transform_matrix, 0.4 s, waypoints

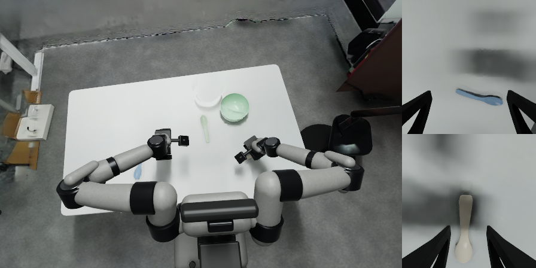R 293 -227 48, 1 1 -100, 87 50 1, 43. L 314 184 160, 4 2 -100, -100 0 -4, 89. Camera -36 42 1232, 35 -2 -94, -7 -100 -1
right matrix: -0.501 0.866 0.006 0.293 0.866 0.501 0.007 -0.227 0.003 0.009 -1.000 0.048; gripper: 0.043
left matrix: -0.001 -0.999 0.041 0.314 -1.000 0.002 0.019 0.184 -0.019 -0.041 -0.999 0.160; gripper: 0.089

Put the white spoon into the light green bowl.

right matrix: -0.463 0.886 0.003 0.287 0.886 0.463 0.004 -0.227 0.002 0.004 -1.000 0.011; gripper: 0.044
